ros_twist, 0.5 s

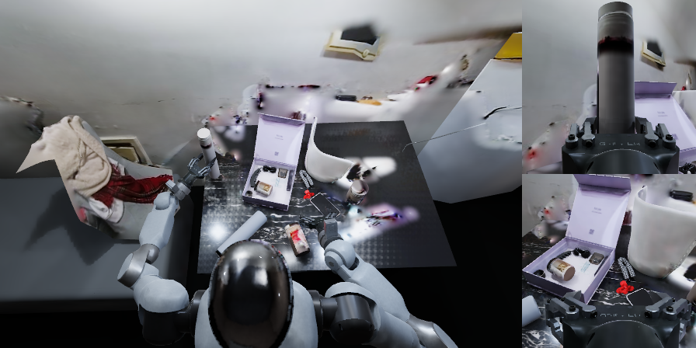R 426 -218 193, 82 13 -56, 16 -99 0, 102. L 706 229 192, 77 -61 16, -62 -78 -1, 56. Camera -84 -23 1309, 52 1 -85, 0 -100 -2

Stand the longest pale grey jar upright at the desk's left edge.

right_twist: {linear: {x: 0.000, y: 0.000, z: 0.000}, angular: {x: 0.00, y: 0.00, z: 0.00}}
right_gripper: {position: 0.102}
left_twist: {linear: {x: 0.000, y: 0.001, z: -0.026}, angular: {x: -0.01, y: -0.01, z: 0.02}}
left_gripper: {position: 0.015}
